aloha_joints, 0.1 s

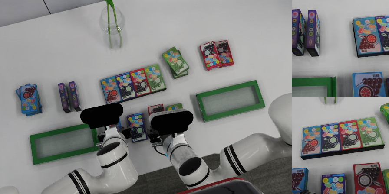R joints 50 118 -169 -83 -170 -74 296, 303 -36 56, 50 5 -87, -6 -99 -9, 46. L joints -41 -113 146 81 163 71 -255, 329 94 52, 37 -1 -93, -3 -100 -1, 45. Camera 130 57 1077, 26 -7 -96, -27 -96 0
[-0.715, -1.969, 2.553, 1.416, 2.840, 1.231, -4.455, 0.74, 0.865, 2.056, -2.943, -1.456, -2.962, -1.284, 5.161, 0.75]

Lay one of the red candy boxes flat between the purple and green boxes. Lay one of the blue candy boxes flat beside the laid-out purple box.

[-0.739, -1.962, 2.598, 1.404, 2.824, 1.198, -4.500, 0.63, 0.845, 2.054, -2.964, -1.447, -2.988, -1.251, 5.176, 0.65]
